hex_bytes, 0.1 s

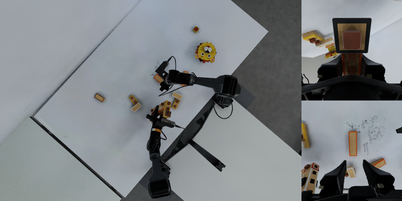R 95 1248 158, -3 100 -2, 65 4 76, 47. L 50 1234 3, 17 39 91, -87 -37 32, 31. Camera 1340, 0 100 4, 100 0 0

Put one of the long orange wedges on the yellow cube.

8118008237EB7F67F7835800800800800800800FFF
